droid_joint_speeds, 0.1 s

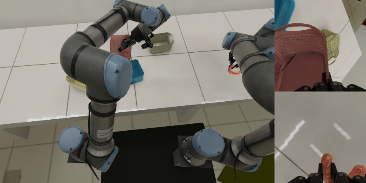R joints -107 -96 -109 -63 96 25, 460 -545 174, 7 9 -99, -66 -74 -12, 17. L joints -113 -117 -74 -114 128 97, 504 119 256, -18 75 -64, -67 39 64, 3. Camera -160 -6 940, 49 3 -87, 3 -100 -1

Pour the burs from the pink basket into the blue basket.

[0.00, 0.00, 0.00, 0.00, 0.00, 0.00, 1.00, -0.26, -0.33, 0.21, -0.54, 0.26, -0.86, 0.99]
